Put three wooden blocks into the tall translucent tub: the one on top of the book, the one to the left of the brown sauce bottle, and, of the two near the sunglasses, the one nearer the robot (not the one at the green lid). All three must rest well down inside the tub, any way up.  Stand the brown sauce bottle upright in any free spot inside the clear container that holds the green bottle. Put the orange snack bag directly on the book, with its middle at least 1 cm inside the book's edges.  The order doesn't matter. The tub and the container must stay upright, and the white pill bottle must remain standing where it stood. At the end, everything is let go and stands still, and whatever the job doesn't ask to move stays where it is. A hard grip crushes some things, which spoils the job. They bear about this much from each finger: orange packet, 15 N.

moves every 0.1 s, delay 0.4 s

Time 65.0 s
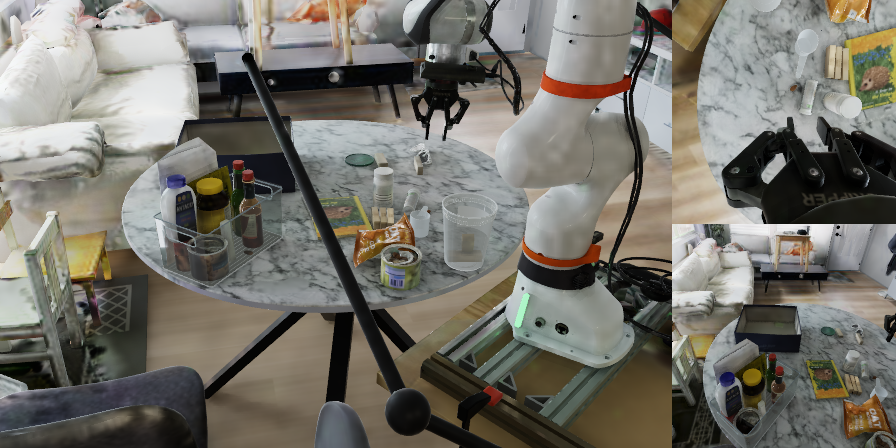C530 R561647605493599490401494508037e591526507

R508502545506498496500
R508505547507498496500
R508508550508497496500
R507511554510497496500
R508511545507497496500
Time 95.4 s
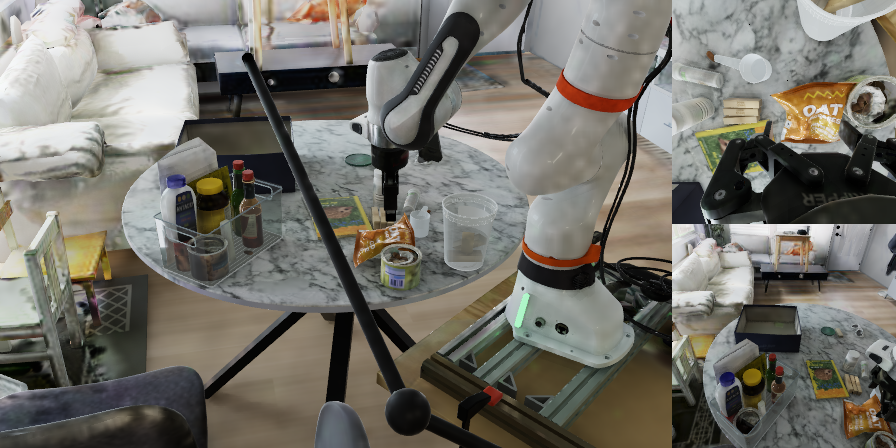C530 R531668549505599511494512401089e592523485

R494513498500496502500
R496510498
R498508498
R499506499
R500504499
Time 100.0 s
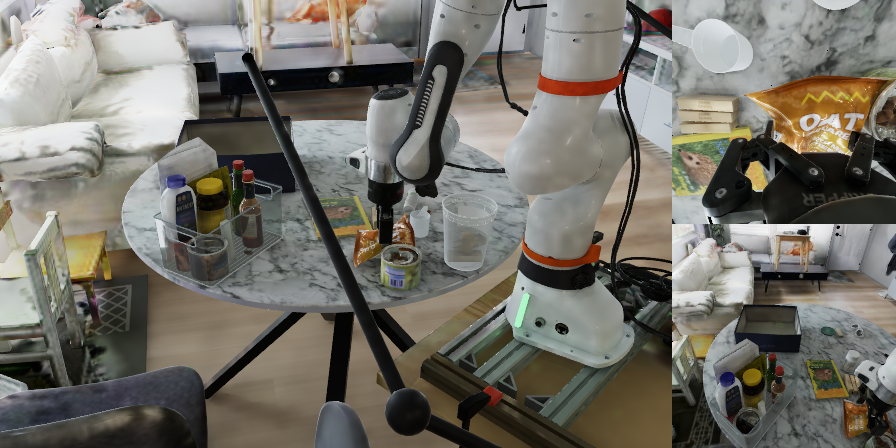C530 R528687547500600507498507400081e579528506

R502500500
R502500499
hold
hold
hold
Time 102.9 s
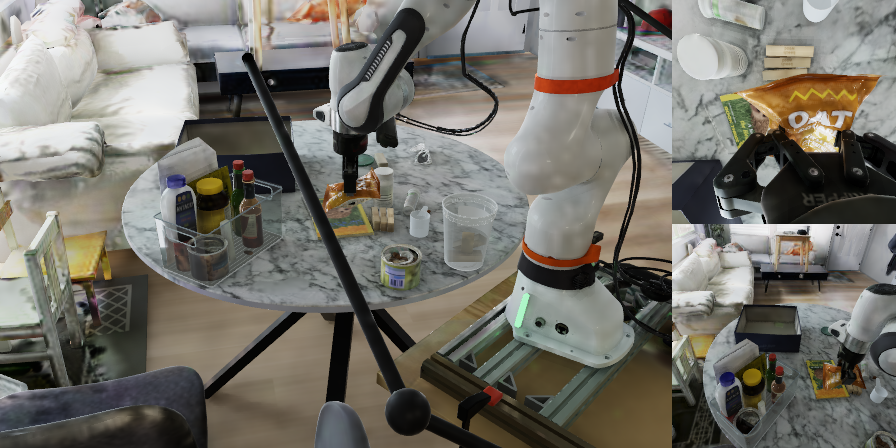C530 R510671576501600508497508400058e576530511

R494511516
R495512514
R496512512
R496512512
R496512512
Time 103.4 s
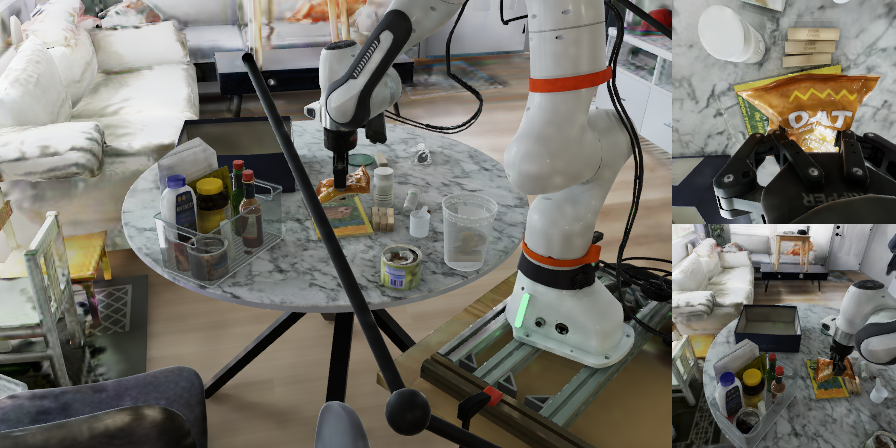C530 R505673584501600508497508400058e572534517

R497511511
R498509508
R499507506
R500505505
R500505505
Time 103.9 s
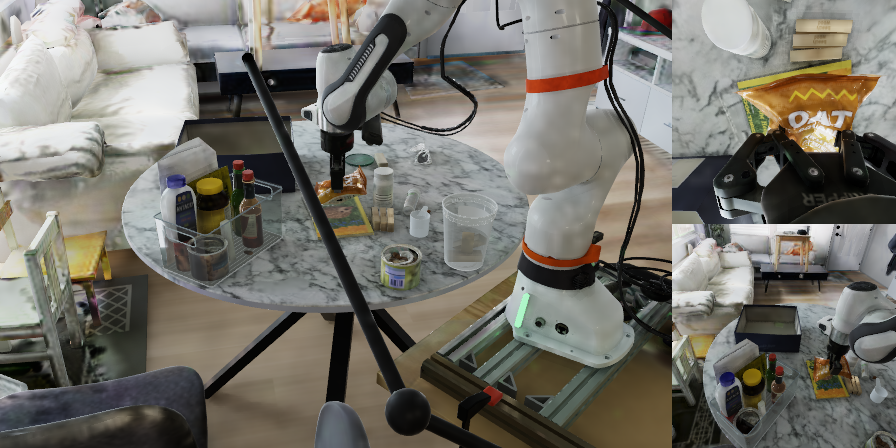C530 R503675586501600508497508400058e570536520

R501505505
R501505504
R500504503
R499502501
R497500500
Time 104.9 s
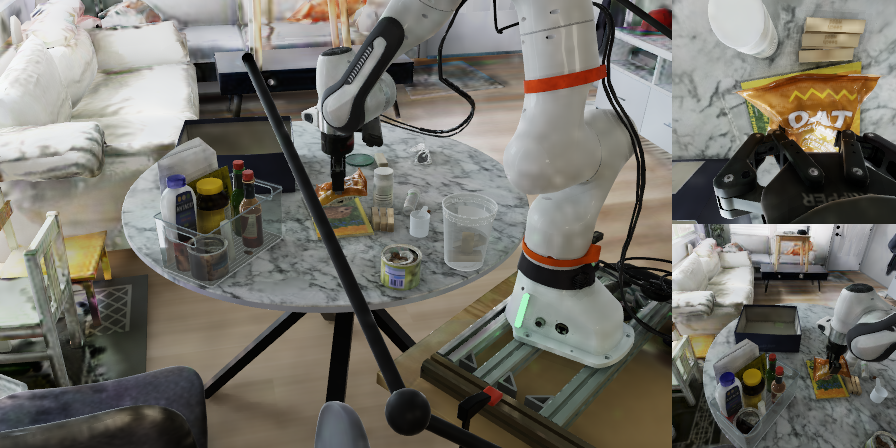C530 R504677589501600507499507400058e569537522

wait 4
R501505498
R501510498
R501510498
R501513498
R501513499
R501513500
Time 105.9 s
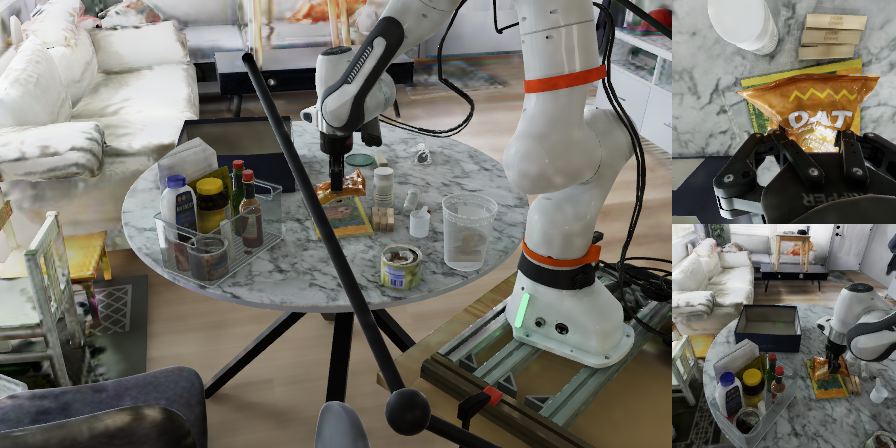C530 R503677589500600507499507400058e569538523

R502510500
R502509501
R502509502
R502510502
R503509502
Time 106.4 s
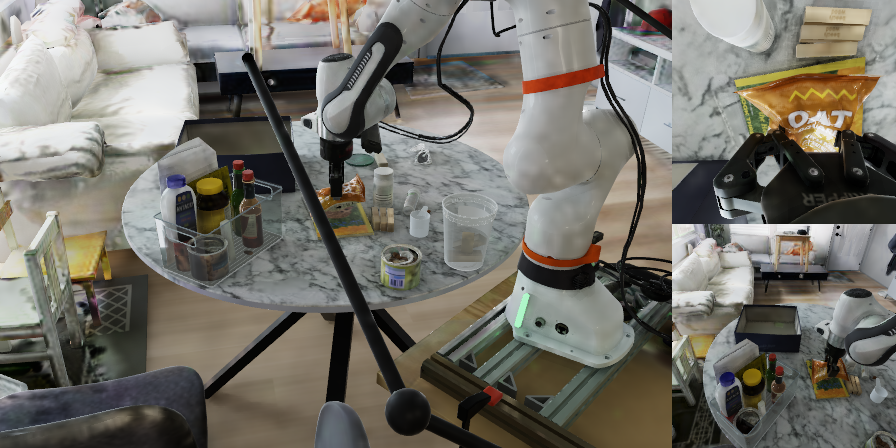C530 R503681588500600506499506400058e568539524

R503507503
R503505503
R503503503
R503503503
R503503503
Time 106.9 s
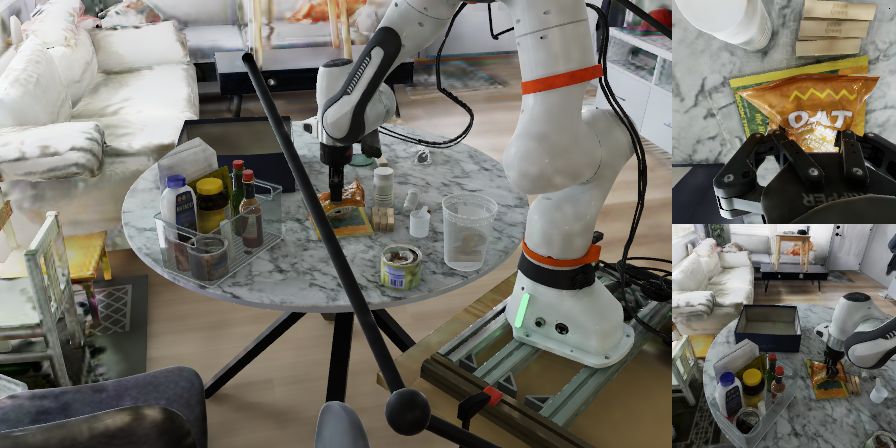C530 R502684587499600506499506400058e567540526

R503503503
R502503502
R501502501
hold
hold
hold
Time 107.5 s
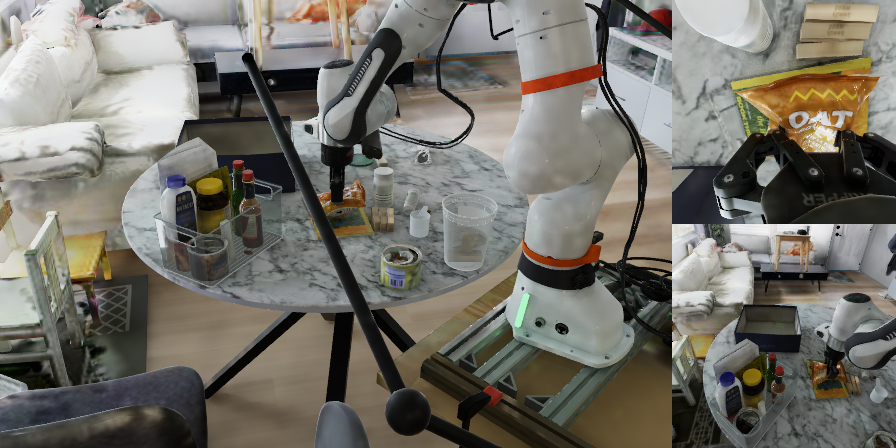C530 R503684588500600506499506400058e567540526

R499500500500500501531
R499500500500500501531
R499500500500500501528
R500499500500500501519
R500498500500500500511
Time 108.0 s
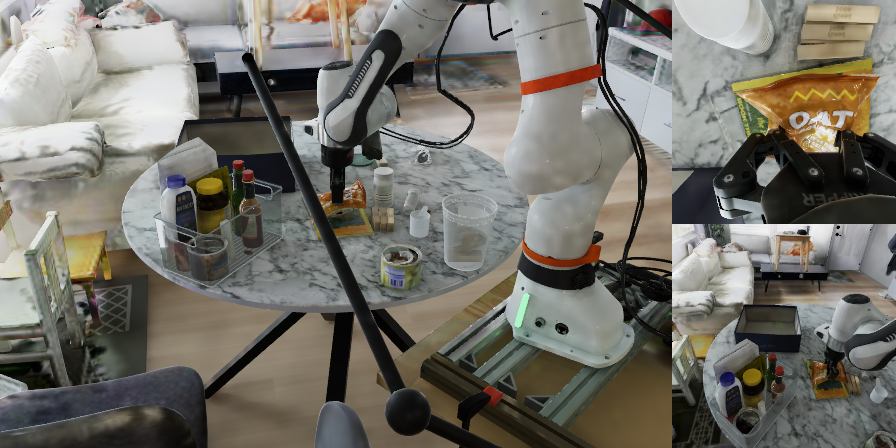C530 R503685588500600507499507400059e567541526

hold
hold
hold
hold
hold
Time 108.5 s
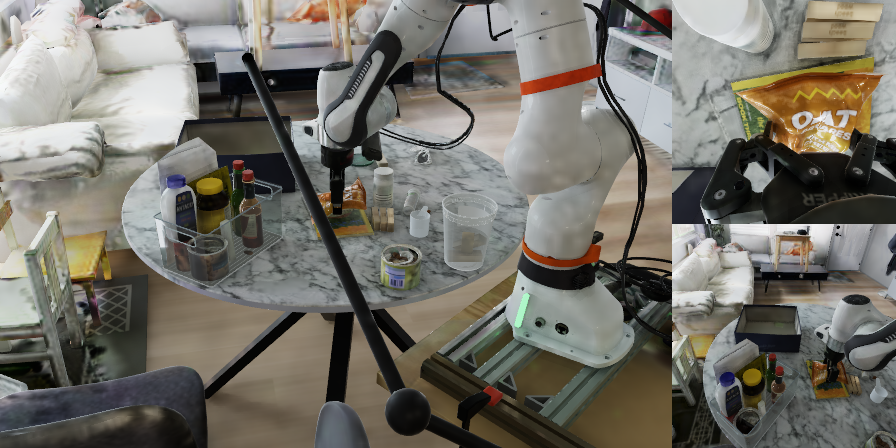C530 R503685588500600507499507400088e567541526

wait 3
R500486499
R500475498
R501461496
R502452493
R502440491
R504433491
R505439492
R505447493
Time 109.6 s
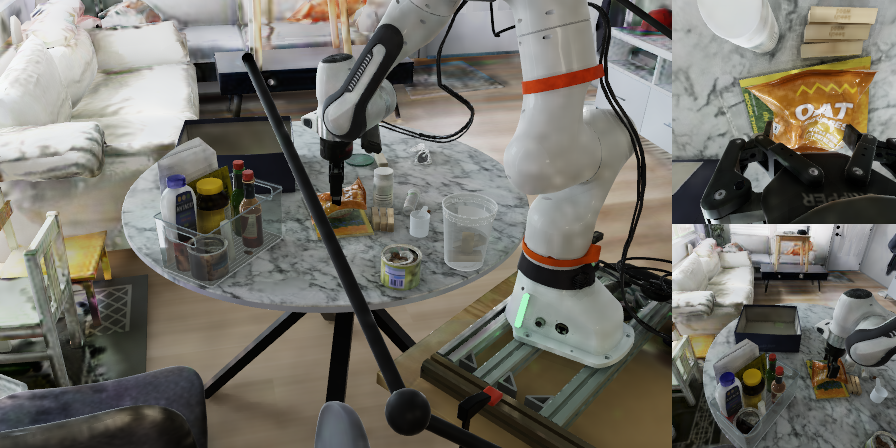C530 R502679589500600509498509400088e569538523

R504468493497499501500
R503485494497499501500
R502497494496499500500
R502503494496499500500
R501503495497499500500
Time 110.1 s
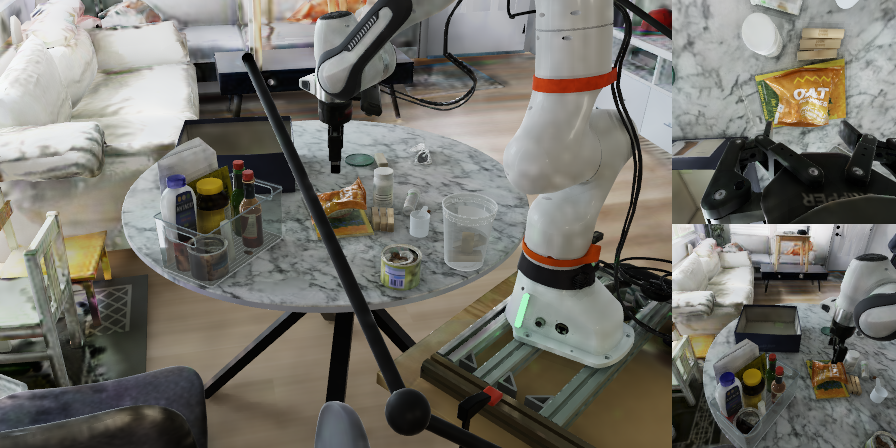C530 R503657589500600510497510400088e576531512

R500503495497498500500
R500503497
R500502498
hold
hold
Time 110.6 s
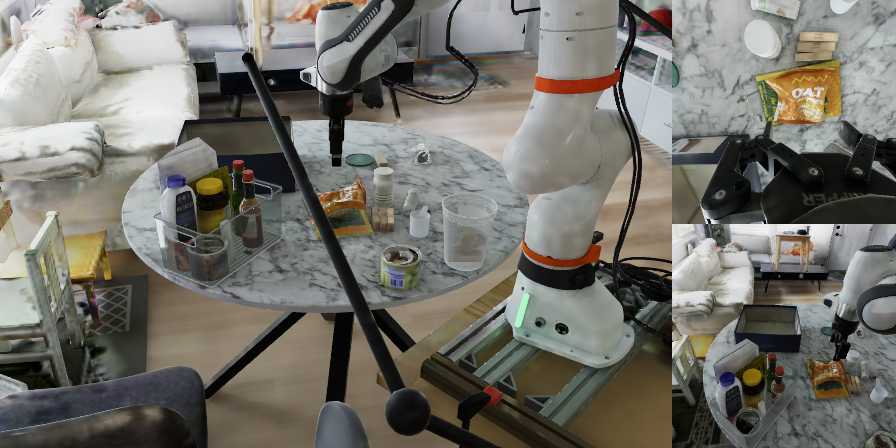C530 R503654588500600508497508400088e577530510

hold
hold
hold
hold
hold
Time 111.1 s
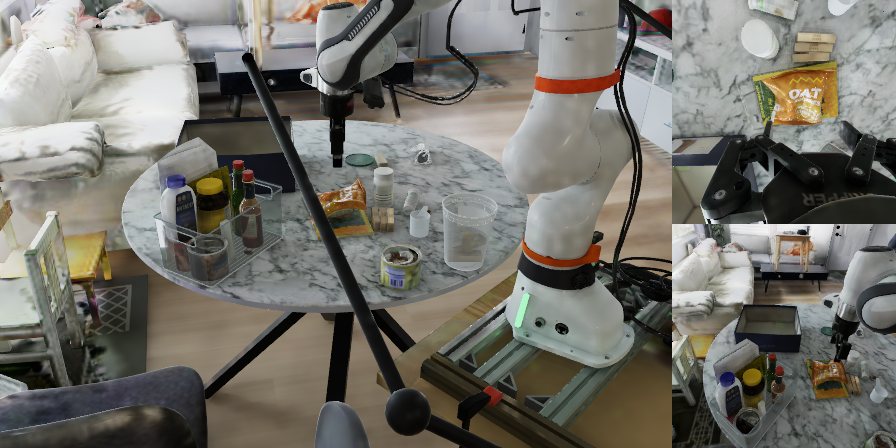C530 R503654587500600507499507400088e577530510

hold
hold
hold
hold
hold
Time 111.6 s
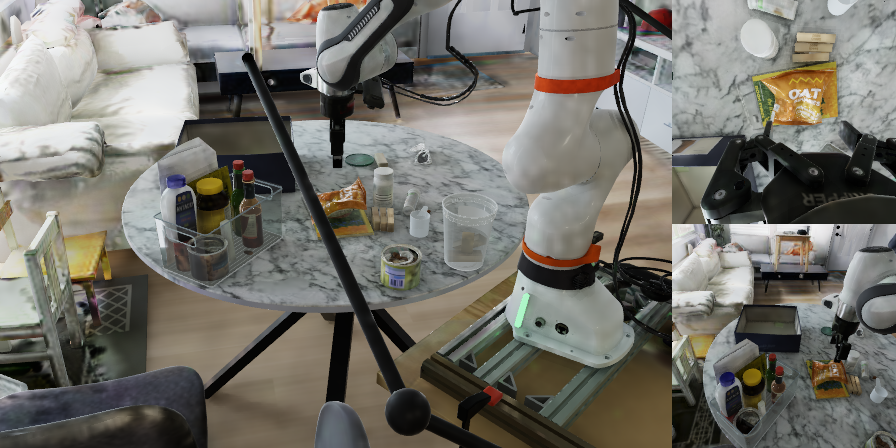C530 R503655587500600506499506400088e577530510

hold
hold
hold
hold
hold
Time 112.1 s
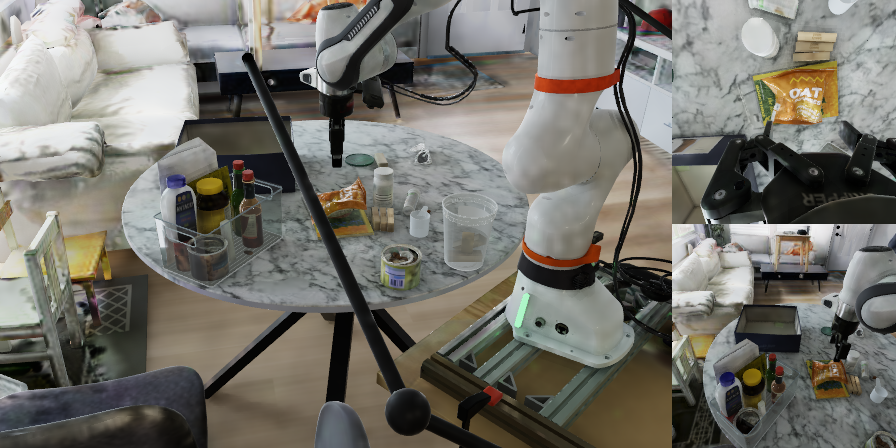C530 R503654587500600507499507400088e577530511

done
